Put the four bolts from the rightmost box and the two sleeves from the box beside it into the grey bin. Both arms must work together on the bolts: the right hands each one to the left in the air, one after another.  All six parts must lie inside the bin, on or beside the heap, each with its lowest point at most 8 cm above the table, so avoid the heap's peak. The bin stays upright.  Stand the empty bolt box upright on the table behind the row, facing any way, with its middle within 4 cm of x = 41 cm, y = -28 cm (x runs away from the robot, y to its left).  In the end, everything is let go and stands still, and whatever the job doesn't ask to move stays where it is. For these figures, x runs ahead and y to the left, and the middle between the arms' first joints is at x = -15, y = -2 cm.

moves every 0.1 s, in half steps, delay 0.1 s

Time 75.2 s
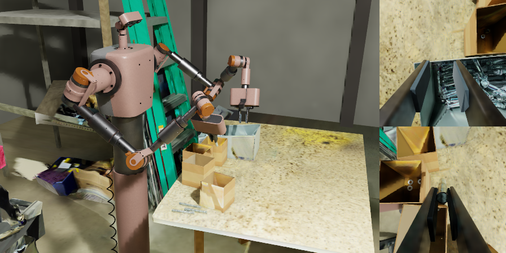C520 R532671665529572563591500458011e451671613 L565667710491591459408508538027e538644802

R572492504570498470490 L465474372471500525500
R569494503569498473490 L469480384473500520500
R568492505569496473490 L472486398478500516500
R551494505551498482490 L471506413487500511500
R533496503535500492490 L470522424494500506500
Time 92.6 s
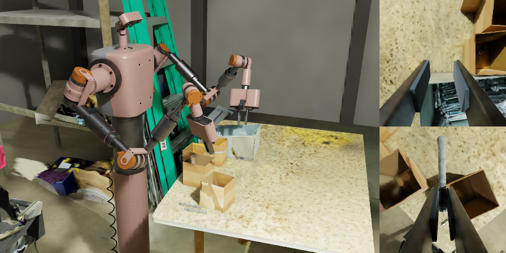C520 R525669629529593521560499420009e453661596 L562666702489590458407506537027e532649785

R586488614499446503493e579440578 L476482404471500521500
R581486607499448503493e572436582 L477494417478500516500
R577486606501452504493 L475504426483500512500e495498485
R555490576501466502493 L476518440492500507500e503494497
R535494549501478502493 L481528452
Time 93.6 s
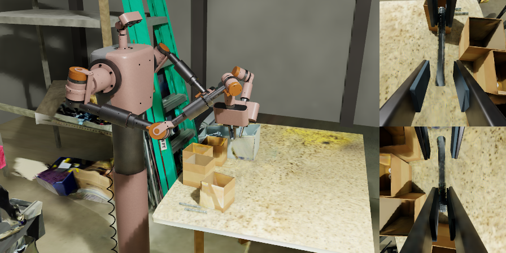C520 R548666660513594531593500463009e473643619 L552670672475576440407500538027e530648778

hold
hold
hold
hold
L500500500500500500472
L500500500500500500472
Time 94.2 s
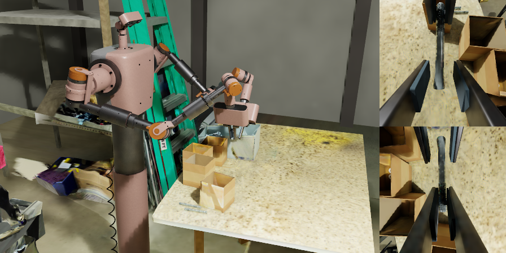C520 R548666660513594532593500463009e473643619 L552671671476576440407500537009e531647780

L500500500500500500491
L500500500500500500492
L500500500500500500492
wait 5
R500500500500500500514
R500500500500500500513
R500500500500500500508
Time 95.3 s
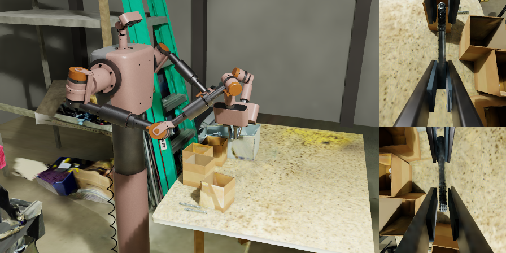C520 R548666660513594531593500462022e473643619 L552671671476576440407500537009e531647780

hold
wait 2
R494488489 L507500521505500496492
R489478476 L512502540508500493492
R476482462499510503500 L524504585516500486492
R463490452499522503500 L533504622525500480492e533486580
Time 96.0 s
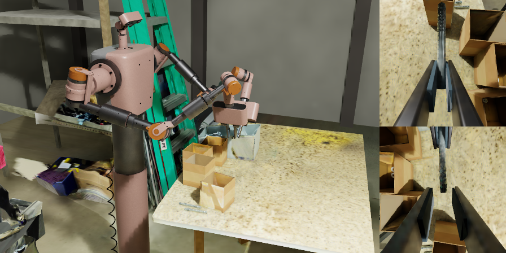C520 R546663657513594531592500460022e471645617 L554671680479581445407502538009e533646786

R439508437498540501500 L541504643528500477492e534482588
R418526425497556503500e444588480 L545504648529500475492
R404536417497564503500e433592484 L543504648529500475492
R402534416499566503500 L543504648529500475492
R400536413497566503500 L541504645527498475492
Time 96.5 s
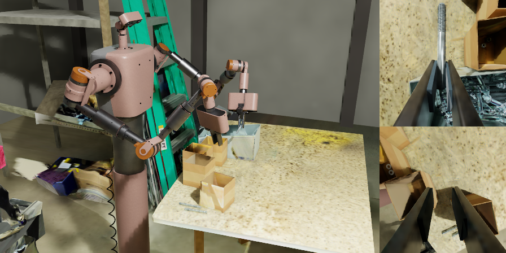C520 R528667640522595522565502424022e461659612 L563672713496594465409511539009e539643804

R400536411497568503500 L540504641528498477492
R398536411497568503500 L529502604520500484492e500500553
R398534411495568504500 L520502567513500489492e497504533
R401548419496566499500 L508502529504500494492
R403560426496564495500 L502500510
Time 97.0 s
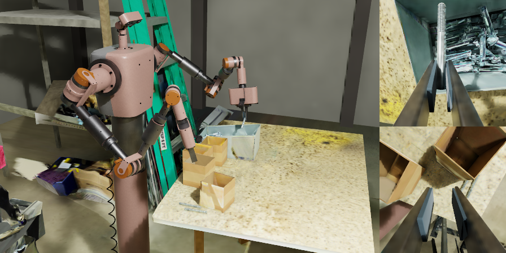C520 R500677616528596501502500400022e439677607 L571673740511598483410518541009e540641818

R412580445497554491500
R426590461497546486500
R445574477498530488500
R462550488498518494500
R483522493499510496500
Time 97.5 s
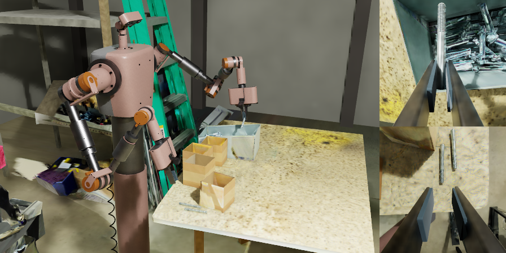C520 R485694607534593489468500405022e413691609 L571673740512598483411518541009e540642819

R493508498
hold
hold
hold
R508512499499500498500 L508518497498500494491
R516526498498500494500 L513534495496500489491
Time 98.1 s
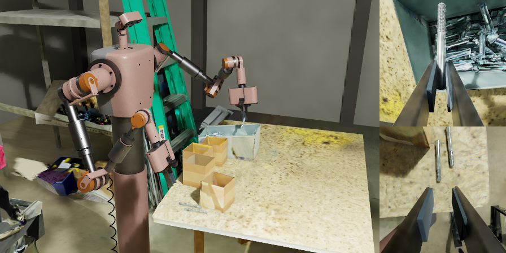C520 R484696606536592487465500406022e407692611 L572673740512598483411519541009e539643820

R525550499496498489500 L524574491490500478492
R533568499493498488500 L535606485485500469492
R530568500494500489500 L530614489487502469492
R523558500497500491500 L526602491488502472492
R515546499 L518576496491500482492
